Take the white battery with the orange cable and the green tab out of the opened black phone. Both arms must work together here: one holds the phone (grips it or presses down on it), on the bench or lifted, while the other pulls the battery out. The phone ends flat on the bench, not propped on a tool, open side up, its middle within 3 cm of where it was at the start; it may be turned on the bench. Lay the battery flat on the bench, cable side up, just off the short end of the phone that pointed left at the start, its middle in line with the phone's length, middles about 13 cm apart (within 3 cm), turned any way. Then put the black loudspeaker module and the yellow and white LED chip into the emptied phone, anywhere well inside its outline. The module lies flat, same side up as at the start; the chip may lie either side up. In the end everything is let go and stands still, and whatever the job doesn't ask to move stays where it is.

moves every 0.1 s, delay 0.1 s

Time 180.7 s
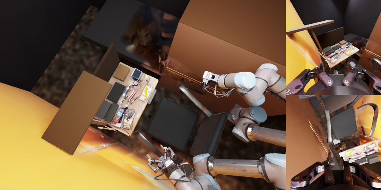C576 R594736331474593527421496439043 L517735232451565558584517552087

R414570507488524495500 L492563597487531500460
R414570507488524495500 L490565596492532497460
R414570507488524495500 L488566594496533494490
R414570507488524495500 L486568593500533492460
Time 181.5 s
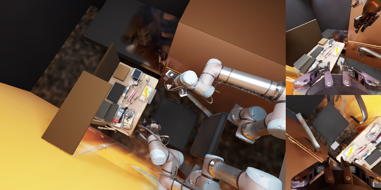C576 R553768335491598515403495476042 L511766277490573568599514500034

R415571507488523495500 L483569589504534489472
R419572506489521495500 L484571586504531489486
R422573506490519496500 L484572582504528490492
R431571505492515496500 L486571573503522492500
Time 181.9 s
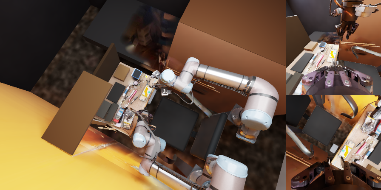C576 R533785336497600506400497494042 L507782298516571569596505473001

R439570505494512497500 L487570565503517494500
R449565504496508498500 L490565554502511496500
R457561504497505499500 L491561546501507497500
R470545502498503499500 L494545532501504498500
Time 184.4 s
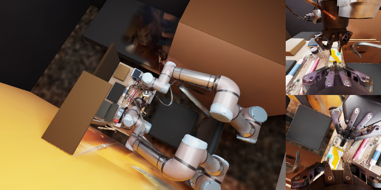C576 R511817338500600500400500507042 L504816324533567567590500456000

R499513499 L500510502
R499510499 L500508502
R499508499 L500507501
R500506500 L500506501
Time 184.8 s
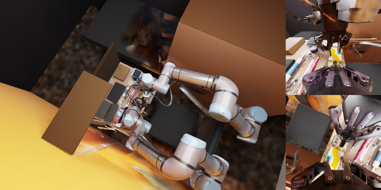C576 R510819338500600500400500507042 L504818325533567567590500456000

R500504500 L500505501
R500503500 L500504501
R500503500 L500503501
R500503500500500500483 L500503501
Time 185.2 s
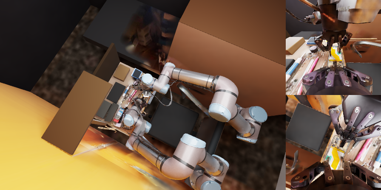C576 R510820338500600500400500507042 L504819325533567567590500456000

R500502500500500500483 L500503501
R500502500500500500483 L500502500
L500502500
R501499499500500500490
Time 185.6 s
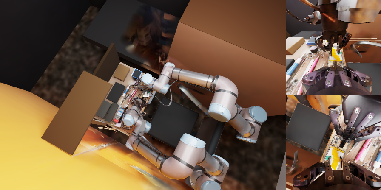C576 R510820338500600500400500507035 L504819325533567567590500456000

R501499499500500500490
R501498499500500500490
R501498499
R501498499
R501498499
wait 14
R500495500
R501493500
R501487500
R500483501
R500475502
R500470503
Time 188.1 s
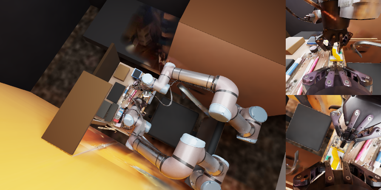C576 R511819338501600499400501507035 L504819325533566567590500456000

R500474503
R500479503
R500486502
R500490501
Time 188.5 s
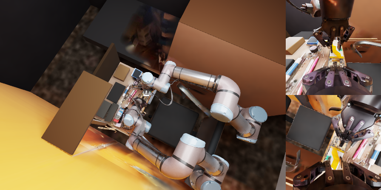C576 R511814339501600499400501507035 L504819325533566567590500456000

R500493501
R499494501
R499495501
R499496501
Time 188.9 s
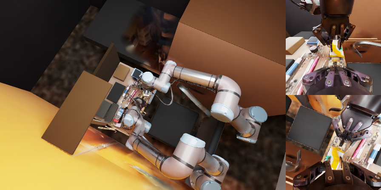C576 R511813339500600499400500507035 L504819325533566567590500456000

R499498501
hold
hold
hold
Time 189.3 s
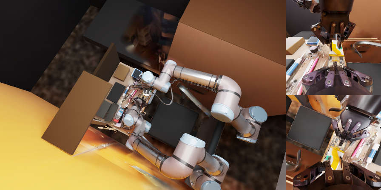C576 R511812339500600500400500507035 L504819325533566567590500456000

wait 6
R498502493500509500490 L499491495
R494502487500518500490 L497481491
R490502480500528500490 L489470474498501501526
R487502474500536500490 L481459459497501502526
R485501471500541500490 L471462437490503507526
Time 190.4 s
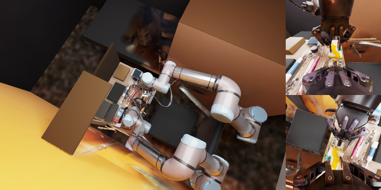C576 R509812337500600500402500520035 L503817323533567566590499456000

R484502469500543500490 L464469420484505512526
R484502468500544500490 L459477407478507516516
R483502468500545500490 L457483399474508519500
R483502468500545500490 L456486395471509520500
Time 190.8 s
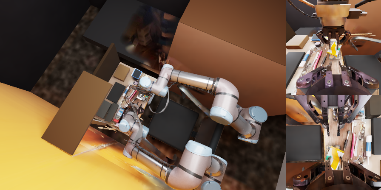C576 R506813330500600500415500552035 L495809306529577557588502453026

R483502468500546500490 L455488394470509521500
R483502468500546500490 L460489404473509519500
R483501468500546500490 L464490414476508517500
R483501468500546500490 L475492439483506512500
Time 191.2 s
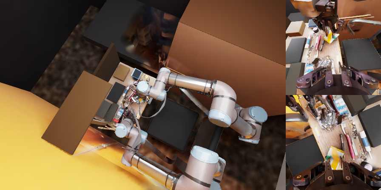C576 R501813322500600500440500580035 L485807282518592535584504446026

R484501468500546500490 L484494460489504508500
R484502469500544499490 L491495477494502504500
R484502470500543499490 L496496488497501502500
R486505474500537500490 L498497494
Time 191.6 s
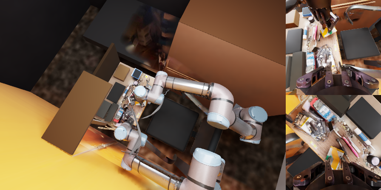C576 R497814315500600500474500597035 L480806271512596524581504442026

R488509477500532500490 L499497497
R492513483500523500490 L500497498
R495517488500516500490 L500498499
R497516493500509500490
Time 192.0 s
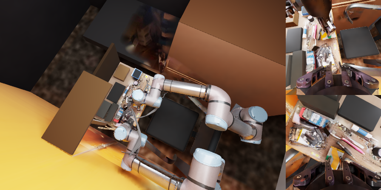C576 R495816309500600500501500600035 L479806269511597523581504442026

R498515496500505500490
R499513498
R500511498
R500508499
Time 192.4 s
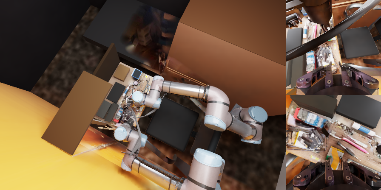C576 R494819308500600500507500600035 L479805269511597523581504442026

R500506499
R500504499500500500514
R500502499500500500511
R500501499500500500511
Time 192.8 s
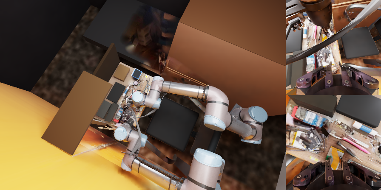C576 R494821308500600500508500600035 L479805269511597523581504442026

R500501499500500500511
hold
hold
hold
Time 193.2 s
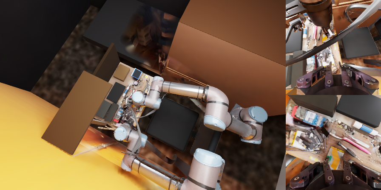C576 R494821308500600500508500600046 L479806269511597523581504442026

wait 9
R501483503500499500500
R502467506500497500500
R507462527500487500514
R511460548500478501514
R516471569500468500514
R520482583500461500514
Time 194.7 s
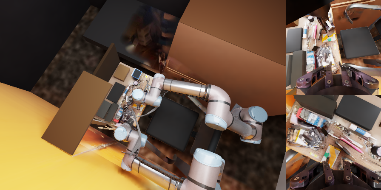C576 R495815313500600500499500600052 L479806269511597523581504442026

R523491591500457500500 L496503503497502504500
R525497596500455500500 L492506506495504507500
R525500598500454501500 L488509509492506511500
R526501599500453501500 L485512511491507513500
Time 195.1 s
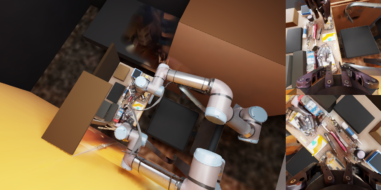C576 R500812334501600500465500594060 L479806270509597521580505440026

R525502599500454501500 L484513512490508514500
R525503598500454500500 L483513512490508515500
R522503587500459500500 L483513512490509515500
R520503576500464500500 L483513512490509515500
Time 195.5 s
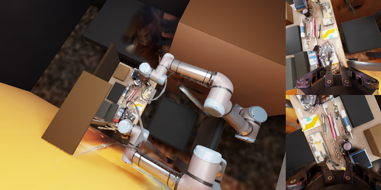C576 R506813357500600500433500574060 L475809272499599513575509435026

R514502554500475500500 L487510509492507512500
R509501535500484500500 L491507507494504508500
R505501519500491500500 L495504504497502505500
R502500510500496500500 L498502502
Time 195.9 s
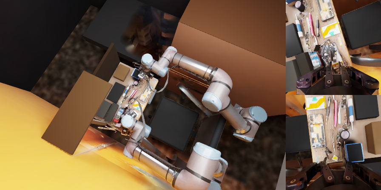C576 R510813372500600500417500556060 L472811275490599507570512430026

R501500505
R501500502
hold
hold
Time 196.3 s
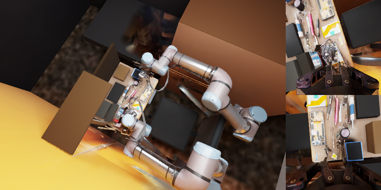C576 R511813374500600500416500554060 L471811275488599506570513429026

hold
hold
hold
hold
hold
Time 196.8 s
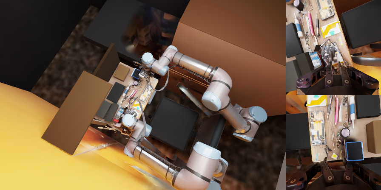C576 R511814374500600500416500554060 L472812275488599506570513429026

R499498500
R499498500
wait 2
R500503500500492500474
R501508500500486500474
R502514501500482500474 L499508501501501498500
R502520500500481500490 L498516501503501497500
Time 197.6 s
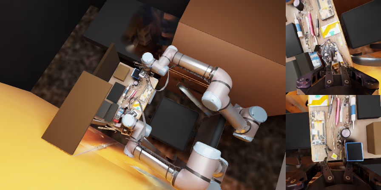C576 R511814374500600500413500550052 L472812275488599506570513430026

R502523500500485500489 L498520501503501497500
R502525500500490500500 L498521501503501497500
R502524500499494500500 L499518501
R502521500499497499500 L500516500
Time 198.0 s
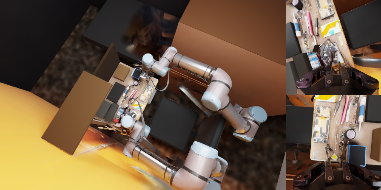C576 R511817374500600500408500539034 L471815275490599508570512429026

R502517501 L500513500
R502514501 L500510500
R502512501 L500508500
R501509501 L501506500
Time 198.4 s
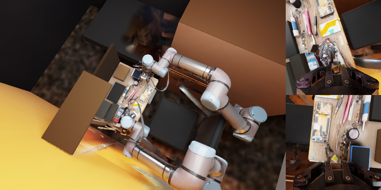C576 R511821374500600500407500536034 L471819275491599509570512429026

R501508501 L501504500
R501507501 L501503500
R501506501
R501505501
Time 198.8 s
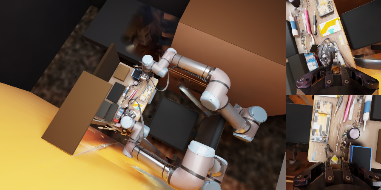C576 R511822374500600500407500536034 L471820275492599509570512429026

R501504501500500500485 L500501500500500500474
R501503501500500500485 L500501500500500500474
R501502500500500500485 L500500500500500500474
R502502500
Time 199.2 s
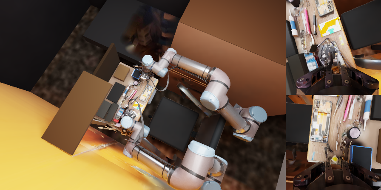C576 R511822374500600500407500536032 L471820275491599509570512429021

R502502499500500500489 L500500500500500500484
R502502499500500500489 L500500500500500500485
R502502499500500499489 L500500500500500500485
R502502499
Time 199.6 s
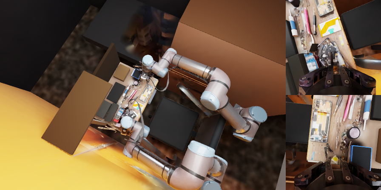C576 R511822374499600500407499536030 L471820275491599509570512429015

R502502499
R502502499
R502502499
R502494499 L500492500
R501486499 L500484500
R501479499 L500477500
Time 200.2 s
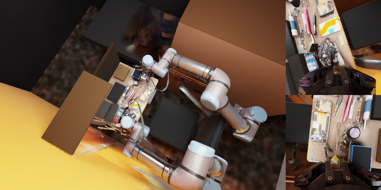C576 R511822374500600500407500536030 L471820275492599509570512429015

R500472499 L499470501
R499474500 L499474501
R499478500 L499481501
R499485500 L499487501
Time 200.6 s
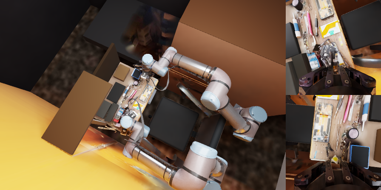C576 R512818374501600500407501536030 L471815275492599509570512429015

R499490500 L499492501
R499492500 L499494501
R499494500500500501492 L499496501
R499496499 L499497501
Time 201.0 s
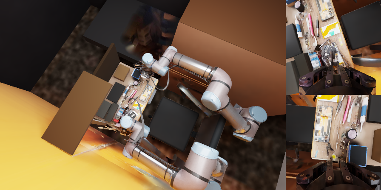C576 R512816374501600500407501536020 L471813275492599509570512429015

R499498499
R500500500
R500500500
hold
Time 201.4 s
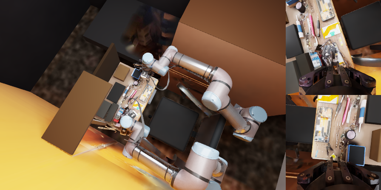C576 R511815374500600500407500536019 L471812276491599509570512429015

hold
R501508499500500500481
R502516498500501499481
R502520498500501500481
R502522498
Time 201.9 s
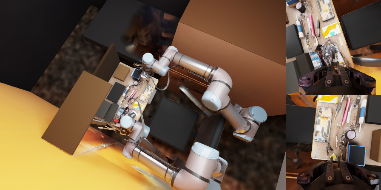C576 R511816374500600500407500536012 L471812276491599509570512429015

R502521498500501499495
R501519499
R501515499
R501513499
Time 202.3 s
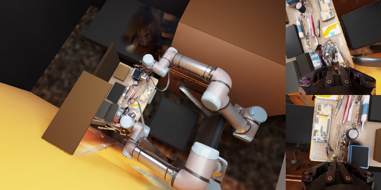C576 R512819374500600500407500537000 L471812276491599509570513429015

R501511499
R501510499
R501508499
R501507499
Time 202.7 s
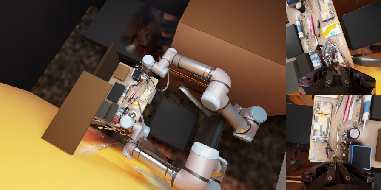C576 R512821374500600500407500537000 L471812276491599509570512429015

R500506499
R500505499
R497505498
R494504497
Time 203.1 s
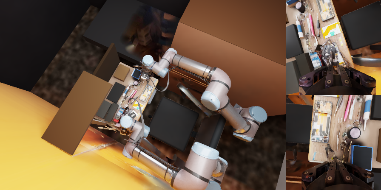C576 R512822373500600500407500537000 L471813276491599509570512429015

R492503495
R490503494
R489503493
R489503493
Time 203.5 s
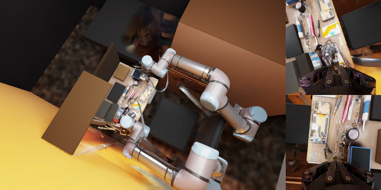C576 R510822373500600500407500537000 L471813276491599509570512429015

R492503494
R494503496
R497492497500499500540
R499481498500497500540
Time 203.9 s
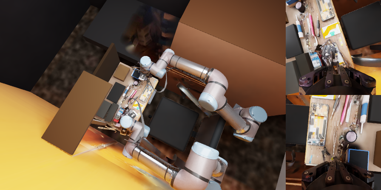C576 R507822372500600500407500537000 L471813276491599509570512429015

R500479499500488500540
R500478500500479500540
R500478501500470501531
R501482501500463501515
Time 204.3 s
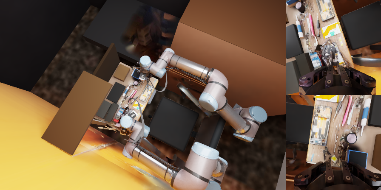C576 R508819371501600500404501530035 L471813276491599509570512429015

R501485502500459501506
R501486502500457501506
R502488502500460500500
R502489502500463500500
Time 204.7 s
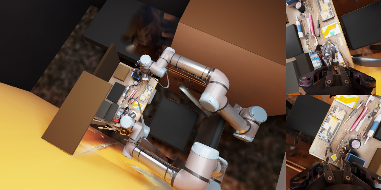C576 R508816371500600500400500498046 L471813276492599509570512429015

R501491502500473500500
R500491502500482500500
R500493502500490501500
R500494502500495501500
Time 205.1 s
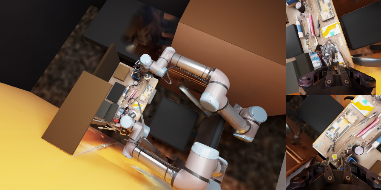C576 R508815371501600500404501473046 L471813276492599509570512429015

R500495502
R500495501
R500496501
R500497501
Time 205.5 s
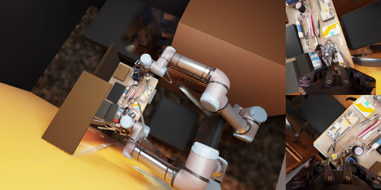C576 R508814372500600500405500470046 L471813276492599509570512429015

hold
hold
hold
hold
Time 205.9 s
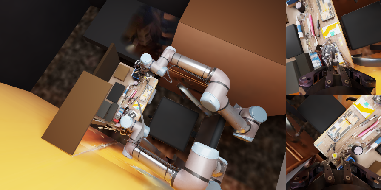C576 R508814372500600500405500470046 L471813276492599509570512429015

hold
R502510497500500499484
R503519496500499499484
R504524495500498499484
R503526496
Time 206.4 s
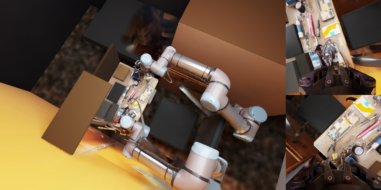C576 R508815372500600500405500470039 L471813276492599509570512429015

R502524496
R501521498
R501516498
R501513499
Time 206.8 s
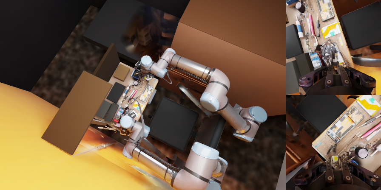C576 R509820371500600500405500469030 L471813276492599509570512429015

R501511499
R500509499
R500507499
R500506499
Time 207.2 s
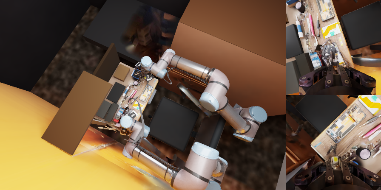C576 R509822371500600500405500469030 L471813276492599509570512429015

R500505499
R500504499
R500503499500500500485
R500502499500500500485
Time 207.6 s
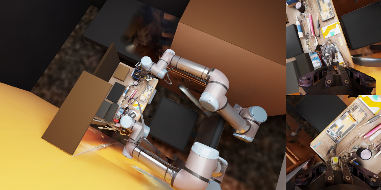C576 R509822371500600500405500469030 L471813276492599509570512429015

R501502499500500500485
R501502499
R502501499500500500492
R503499499500500500492
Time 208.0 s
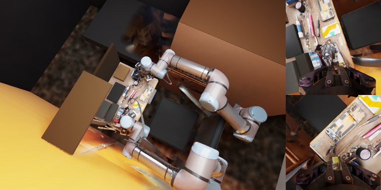C576 R508822371500600500405500468024 L471813276492599509570512429015

R503499499500500500492
R503499499
R503499499
R502499499
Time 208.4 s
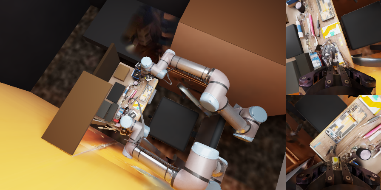C576 R509822371500600500405500468024 L471813276492599509570512429015

R502499500
R502491500
R501483500
R501476500
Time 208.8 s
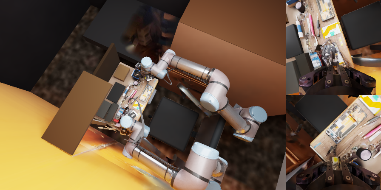C576 R509822371500600500405500468024 L471813276492599509570512429015

R500469501
R499472502
R499479501
R499486501
